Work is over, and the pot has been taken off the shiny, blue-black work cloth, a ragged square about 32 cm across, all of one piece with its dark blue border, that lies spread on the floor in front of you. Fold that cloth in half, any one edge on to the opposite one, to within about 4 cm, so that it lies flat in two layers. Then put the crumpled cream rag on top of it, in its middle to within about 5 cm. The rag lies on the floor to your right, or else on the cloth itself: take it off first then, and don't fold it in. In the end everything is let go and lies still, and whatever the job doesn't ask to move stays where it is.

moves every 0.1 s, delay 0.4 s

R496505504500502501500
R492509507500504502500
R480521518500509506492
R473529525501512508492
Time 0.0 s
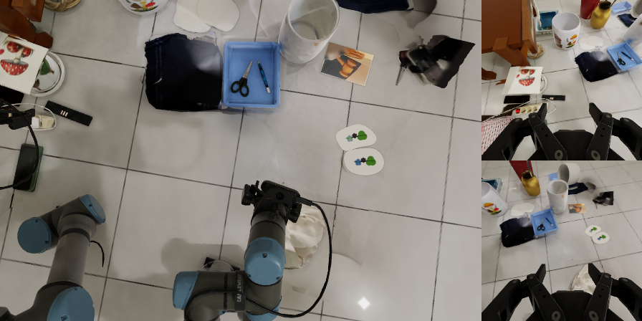C584 R522731255516587547594501467087 L346734312514588545595501469088

R464539532501515511486
R462542534501516511493
R459544536500518512487
R460544536500518511493
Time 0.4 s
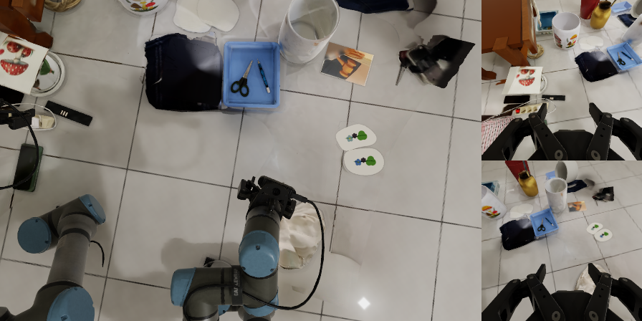C584 R518736259515588546592505460083 L346734312514588545595501469088

R460543536501518511487
R460544536501517511492
R459544536501518512486
R459544536500518512493
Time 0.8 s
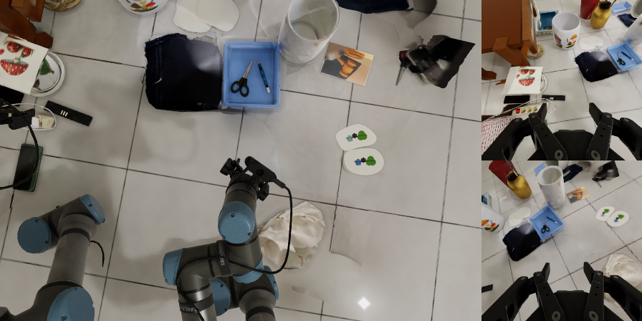C584 R504751271512589544580518442069 L346734312514588545595501469088

R459544535501518512486
R460544536501517511493
R460544535501517512486
R460544536500518512493
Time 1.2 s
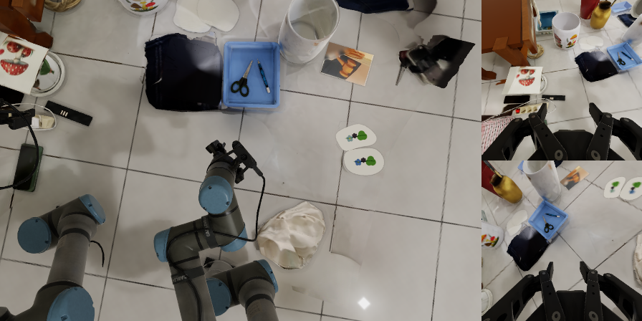C584 R487769286508590542558530424052 L346734312514588545595501469088

R459544535500518512487
R459544536500518511493
R461540534501516511488
R464537532501515510494
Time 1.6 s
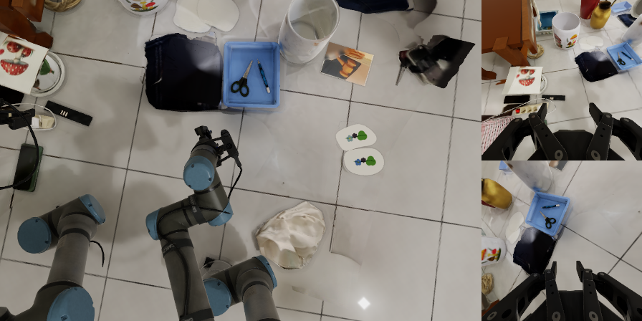C584 R473785299503591542535538414038 L346734312514588545595501469088

R474527523501511507493
R482518516500508505500
R493508507500503502500
R496503503
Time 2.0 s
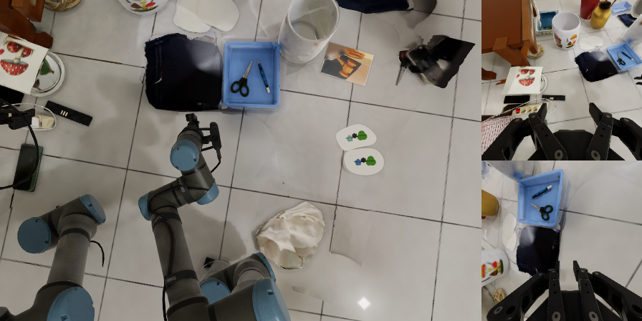C584 R460799310500591542513541410029 L346734312514588545595501469088

hold
hold
hold
hold
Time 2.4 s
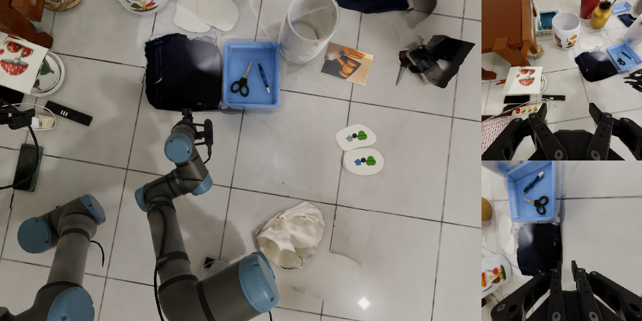C584 R454805315499591542502542409024 L346734312514588545595501469087

R495504504
R491508508
R481516518
R474522525
R471528528
R474530526
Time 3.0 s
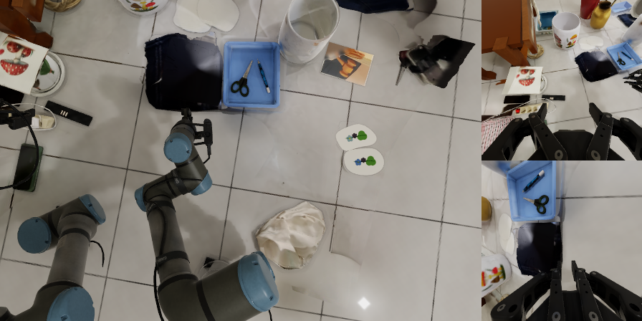C584 R453806316499591542503542409024 L346734312514588545595501469087

R483530520
R490530516
R496530512
R499530511
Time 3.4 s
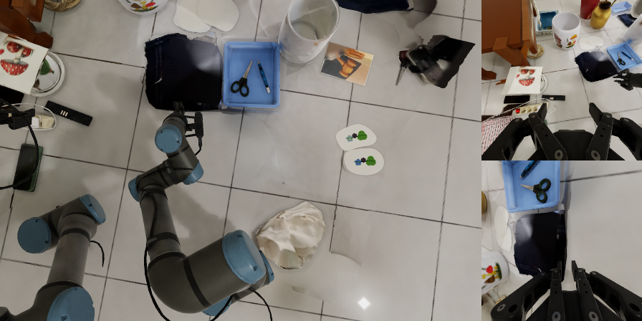C584 R444816325499591542503542409024 L346734312514588545595501469087

R500523508
R500516506
R500510504
R500510504
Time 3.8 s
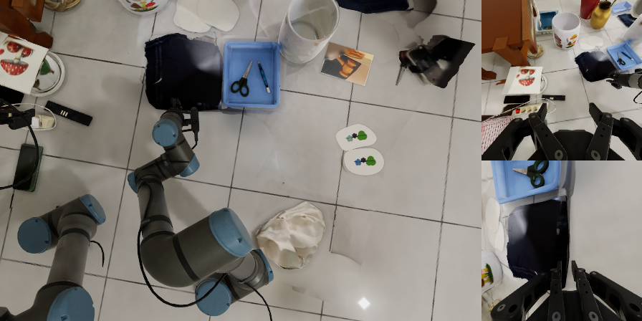C584 R441825329499591542503542409024 L346734312514588545595501469087

R500507507
R500505511
R500501513
R500501513
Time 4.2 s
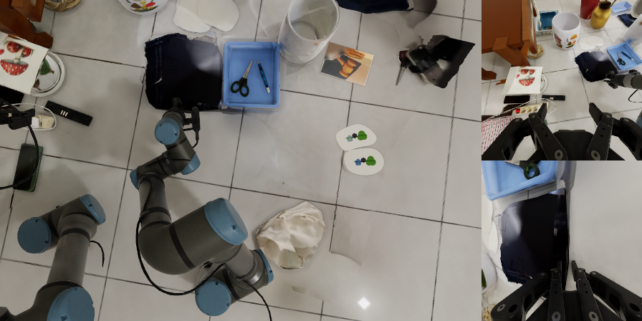C584 R441832331499591542503542409024 L346734312514588545595501469087

R500500513
R500501512
R500501508500500500476
R500502504500500500476
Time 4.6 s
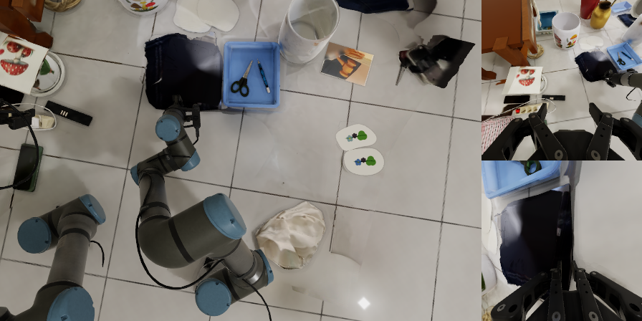C584 R441833335499591542503542409024 L346734312514588545595501469087

R501502501500500500476
R501501501500500501490
R500500501500500501490
R500500500500500500490
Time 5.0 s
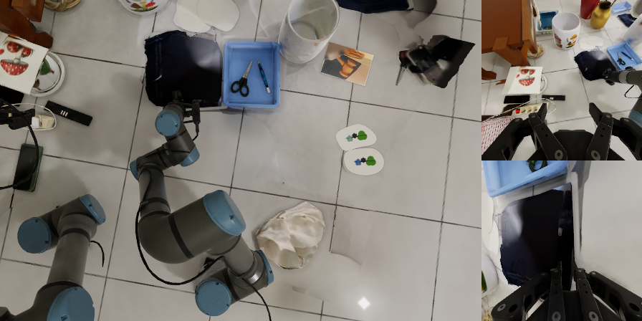C584 R440833338499591542503542409010 L346734312514588545595501469087

hold
R499497494
R498494489
R496490479
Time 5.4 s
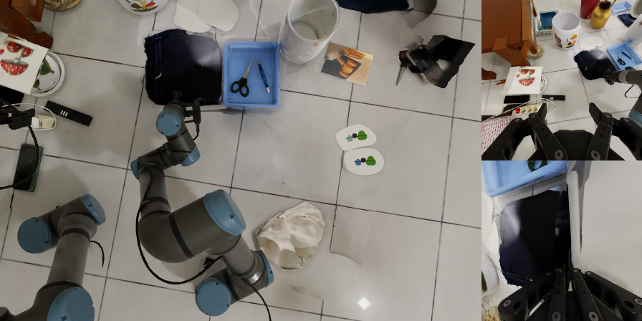C584 R441833339498591542502542409010 L346734312514588545595501469087

R495489475500501500490
R492491463500502500490
R491494456501503500490
R490496449501504500490
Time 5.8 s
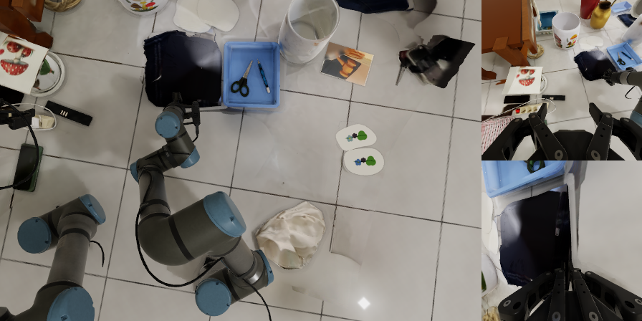C584 R440832335499591542503542409010 L346734312514588545595501469087

R490496449501504500490
R489496449500503500490
R490497449500503501490
R490497449500503501490
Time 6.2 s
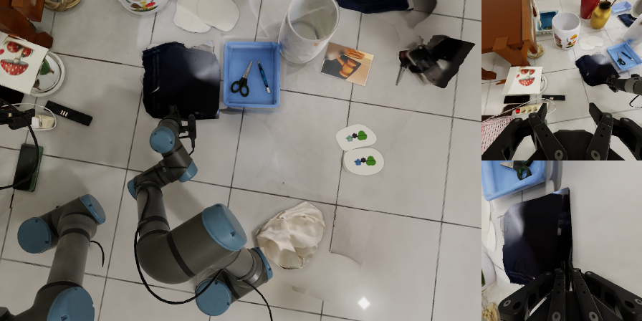C584 R437830320501591542500542409010 L346734312514588545595501469087

R490496449500504500490
R489496449500503500490
R490497449501503500490
R490498450501503501490
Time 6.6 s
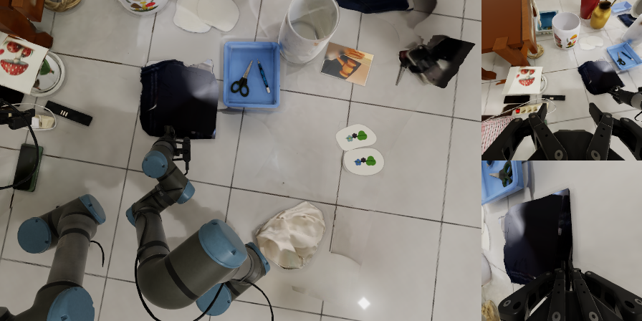C584 R434829301502591542496542409010 L346734312514588545595501469087

R490498451500503500490
R493498463
R495498474500502500490
R498499489
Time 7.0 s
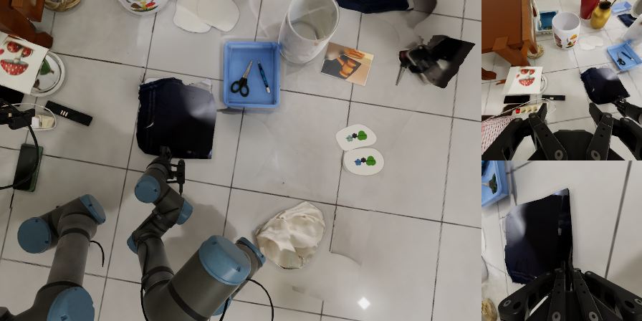C584 R430828282504590542492543410010 L346734312514588545595501469087

R499499495
hold
hold
hold
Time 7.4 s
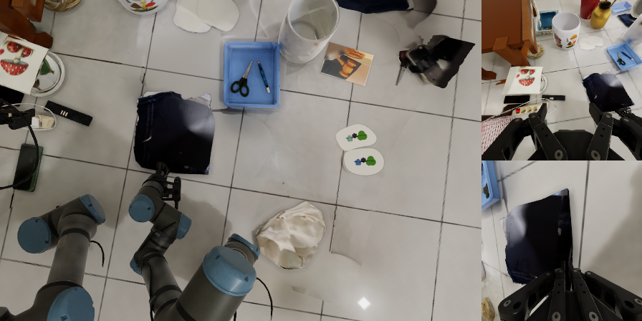C584 R428828271505591542490542410010 L346734312514588545595501469087

hold
R500492502497498500490
R500486504495497501490
R500469511490496501490
R500459516487497502490
R501449527485498502490
R502452531486499502490
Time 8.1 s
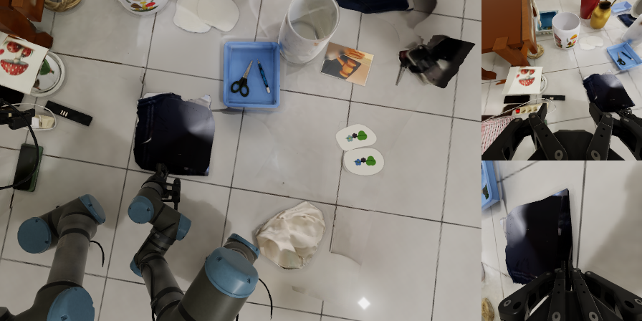C584 R428826272504592539491539408009 L346734312514588545595501469087

R503457540487500501490
R503463543487500501490
R503471550487500501490
R503475552487500501490
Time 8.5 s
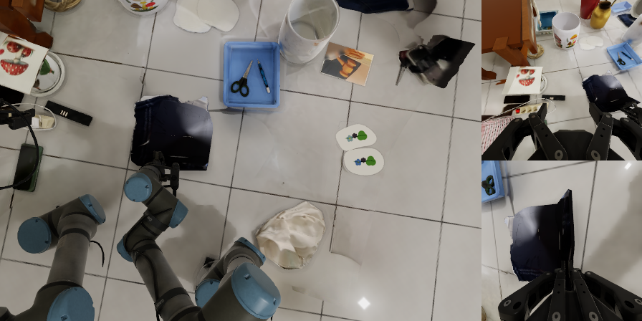C584 R429810280501597523493523403009 L346734312514588545595501469087

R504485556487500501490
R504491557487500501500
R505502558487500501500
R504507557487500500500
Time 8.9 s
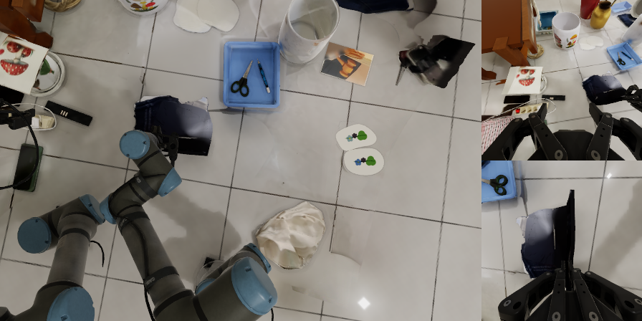C584 R429799294500600509493508401005 L346734312514588545595501469087

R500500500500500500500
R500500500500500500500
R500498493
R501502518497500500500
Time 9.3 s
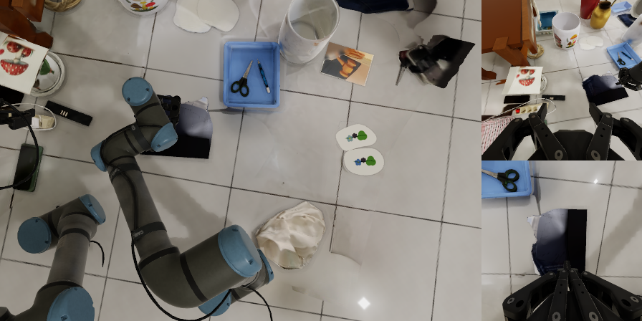C584 R431796318499599490493490401000 L346734312514588545595501469087

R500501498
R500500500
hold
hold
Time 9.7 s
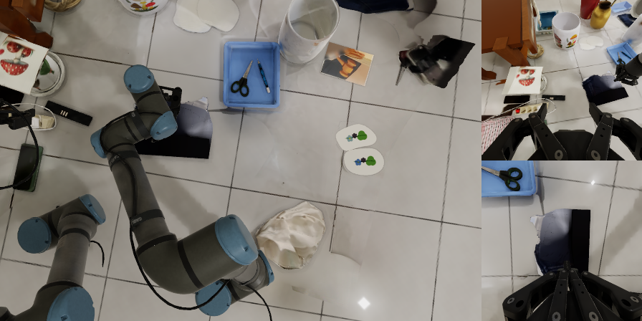C584 R431796318499599490493490401000 L346734312514588545595501469087

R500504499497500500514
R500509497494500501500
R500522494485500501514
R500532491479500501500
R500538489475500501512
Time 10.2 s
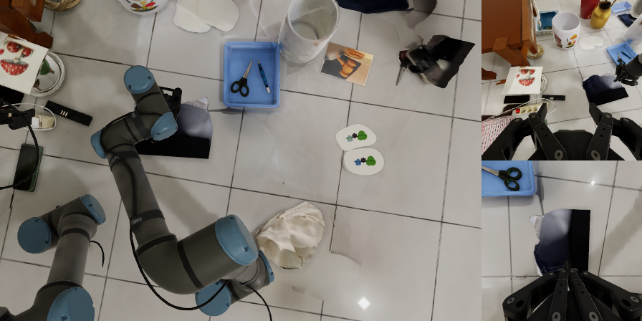C584 R431797318499599489493489401000 L346734312514588545595501469087

R500538488475500502512
R500529492481500502515
R500520495487500501500
R500509498495500500500
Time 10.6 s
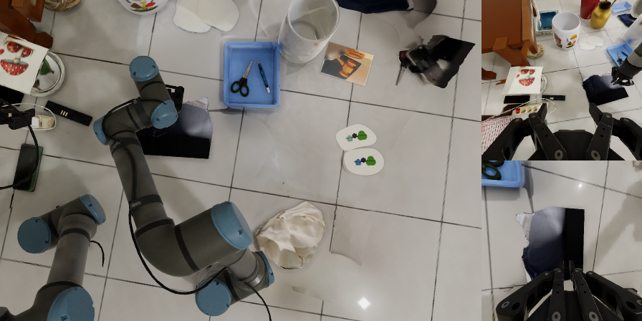C584 R431804315498596471494471405014 L346734312514588545595501469087

R500505499
hold
hold
hold
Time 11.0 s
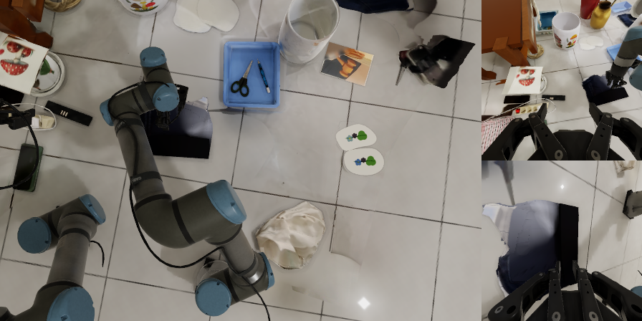C584 R431814312497586450494450414030 L346734312514588545595501469087

R500507498
R500513497
R500523494
R499528492
R499529491
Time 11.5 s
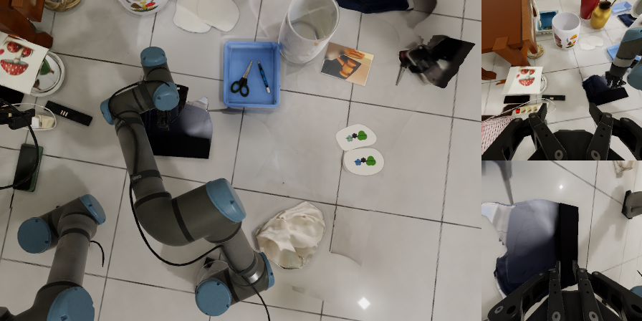C584 R431814312497586450494450414030 L346734312514588545595501469087

R499525493
R499518495
R499513496
R499510496
